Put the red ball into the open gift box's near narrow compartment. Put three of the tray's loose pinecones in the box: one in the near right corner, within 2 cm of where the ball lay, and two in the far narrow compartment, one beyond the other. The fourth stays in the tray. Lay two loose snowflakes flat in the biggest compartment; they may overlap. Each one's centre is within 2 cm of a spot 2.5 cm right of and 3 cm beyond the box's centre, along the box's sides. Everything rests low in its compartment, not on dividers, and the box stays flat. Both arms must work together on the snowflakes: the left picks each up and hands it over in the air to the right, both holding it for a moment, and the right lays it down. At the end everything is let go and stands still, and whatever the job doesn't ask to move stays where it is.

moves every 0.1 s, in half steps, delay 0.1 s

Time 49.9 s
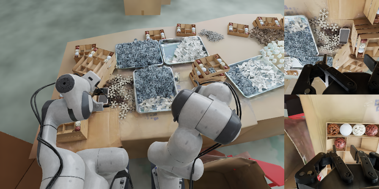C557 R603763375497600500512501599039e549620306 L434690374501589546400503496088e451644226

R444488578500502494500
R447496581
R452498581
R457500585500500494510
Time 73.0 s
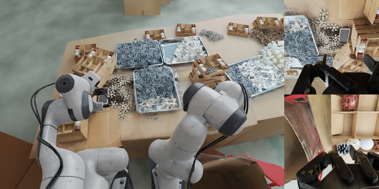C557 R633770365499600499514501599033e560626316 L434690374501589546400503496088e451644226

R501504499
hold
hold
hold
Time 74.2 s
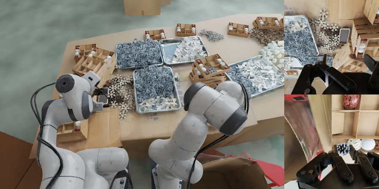C557 R633772365499600500514500599033e562627317 L434690374501589546400503496088e451644226

R500522497
R500522497
R500520497
R498520496
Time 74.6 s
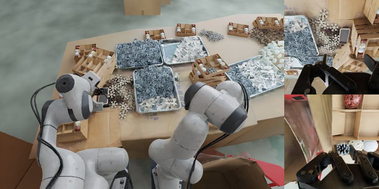C557 R633775365499600500514500599033e563628319 L434690374501589546400503496088e451644226

R500514497
R500510497
R500506497
hold
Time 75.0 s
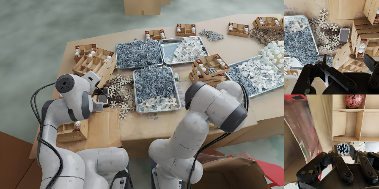C557 R633776365499600500514500599033e563629320 L434690374501589546400503496088e451644226

hold
hold
R499502499499500499514
R499502499499500499505
R499502499499500499505
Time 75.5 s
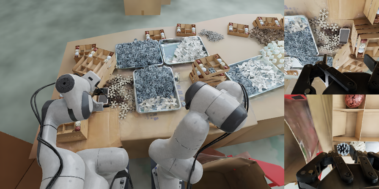C557 R633776365500600500513500599036e563629320 L434690374501589546400503496088e451644226

R498502496
R500502497
hold
hold
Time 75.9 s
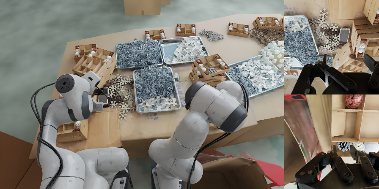C557 R633777365500600500513500599038e563629320 L434690374501589546400503496088e451644226

hold
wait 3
R498494496
R497488495
R495480493
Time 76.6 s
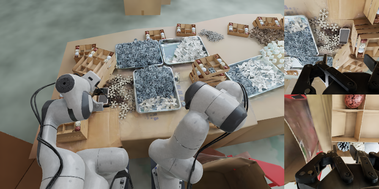C557 R633777365500600500513500599038e563629320 L434690374501589546400503496088e451644226

R495472493
R496454496
R496438499
R485412508
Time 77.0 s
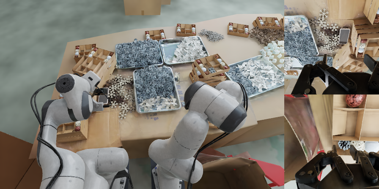C557 R634775364501600498513501599038e562628319 L434690374501589546400503496088e451644226

R475390516
R449402533503500505500
R428422545504500504500
R418448547
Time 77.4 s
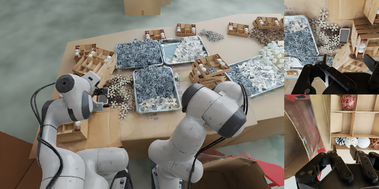C557 R632765367502600499513501599038e558625314 L434690374501589546400503496088e451644226

R409470548
R405480549
R412480548
R414480552
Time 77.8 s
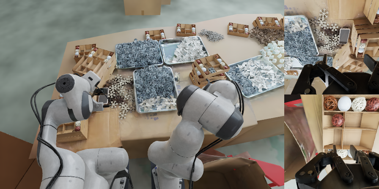C557 R621763374502600499513500599038e554623312 L434690374501589546400503496088e451644226

R414478552
R418476550
R417476552
R415476553
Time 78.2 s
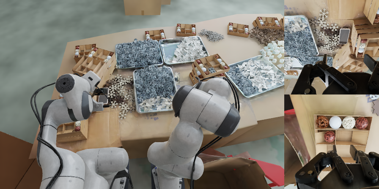C557 R609763382501600499513501599038e551622312 L434690374501589546400503496088e451644226

R419478551
R420478554
R421478556
R425478554500498503500
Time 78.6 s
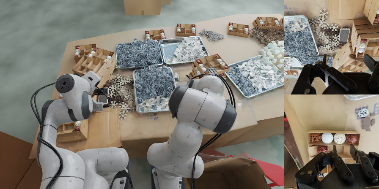C557 R597763390501600500513500599038e548622314 L434690374501589546400503496088e451644226

R428478562500496503512
R430476569500496503512
R435478570500496503509
R435482576497494503500
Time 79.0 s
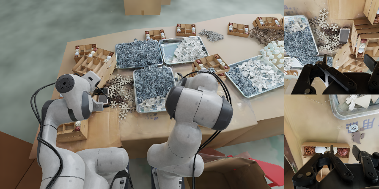C557 R586762398501600501510499599050e546622315 L434690374501589546400503496088e451644226

R435486579497492503500
R441488578497492503500
R441488581497492503500
R443488585496492504500
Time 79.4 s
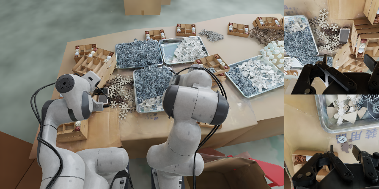C557 R577761408501600502505498600050e544624319 L434690374501589546400503496088e451644226

R444488584496492504500
R443486588496490504500
R439488590496490504500
R441488587496490504500
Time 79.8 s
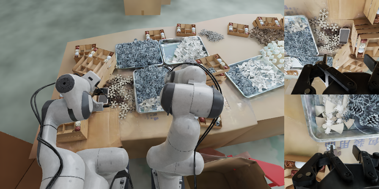C557 R569761418501600502500498600050e543626325 L434690374501589546400503496088e451644226

R441488587496490504500
R447488581496490504500
R452488572496492504500
R458488562496494504500
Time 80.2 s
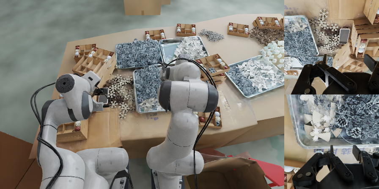C557 R561761429501600502494498600050e541629331 L434690374501589546400503496088e451644226

R465488552496496504500
R470490546495496503500
R474490538
R476490533
